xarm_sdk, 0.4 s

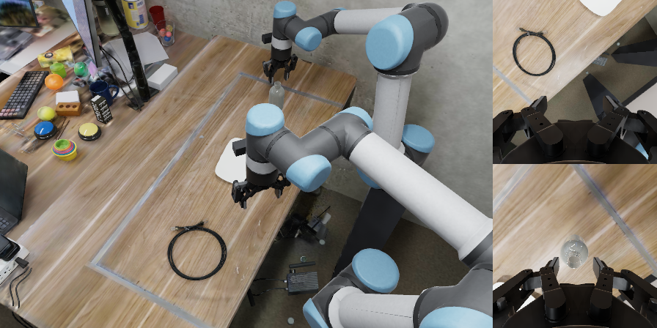R 539 -395 162, 0 0 -100, -67 -74 0, 52. L 322 247 317, -1 -1 -100, -68 -73 1, 85. Camera 112 772 1162, 27 -56 -78, -90 -44 1
right.set_servo_cartesian([538.8, -395.4, 162.0, 180.0, 0.1, -42.0])
right.set_gripper_position(524)
left.set_servo_cartesian([322.3, 247.0, 316.6, 179.4, 0.2, -42.9])
left.set_gripper_position(849)

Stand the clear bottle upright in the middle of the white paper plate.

right.set_servo_cartesian([539.8, -394.3, 155.0, 180.1, 0.2, -42.0])
right.set_gripper_position(523)
left.set_servo_cartesian([322.2, 247.0, 316.4, 179.4, 0.2, -42.9])
